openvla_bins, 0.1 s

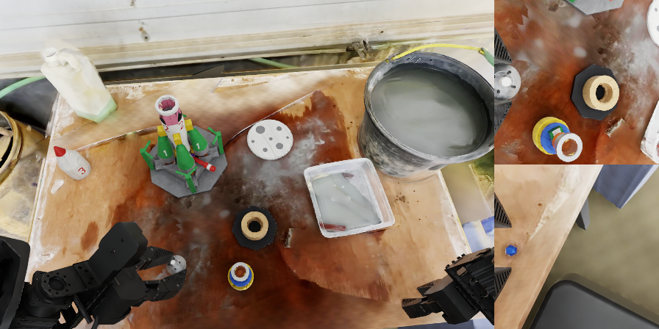R 353 280 672, 0 42 91, -85 48 -22, 38. L -139 191 601, 37 9 92, 65 69 -33, 35. Camera 761, 0 -44 -90

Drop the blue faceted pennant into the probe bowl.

128 129 130 128 128 128 88 128 128 128 128 128 128 0
